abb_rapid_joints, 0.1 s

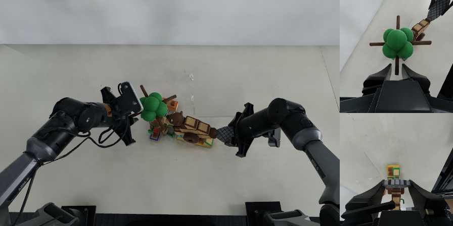R joints 8 83 -50 26 56 100, 253 -185 140, 9 35 -93, -96 27 1, 56. L joints -28 76 -58 -12 47 44, 277 115 224, 37 -34 -86, -87 -46 -19, 24. Camera 2 2 849, 42 1 -91, 1 -100 0
T_ROB_R: MoveAbsJ [7.9,83.4,-49.8,25.9,55.7,99.6], vmax, fine, tool0;
T_ROB_R: g_MoveTo 55.9;
T_ROB_L: MoveAbsJ [-28.3,76.0,-58.4,-11.8,47.3,44.0], vmax, fine, tool0;
T_ROB_L: g_MoveTo 24.1;

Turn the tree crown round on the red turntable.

T_ROB_R: MoveAbsJ [8.7,82.7,-50.9,26.4,56.0,99.7], vmax, fine, tool0;
T_ROB_R: g_MoveTo 53.2;
T_ROB_L: MoveAbsJ [-28.1,76.2,-58.2,-12.1,47.1,44.1], vmax, fine, tool0;
T_ROB_L: g_MoveTo 24.8;
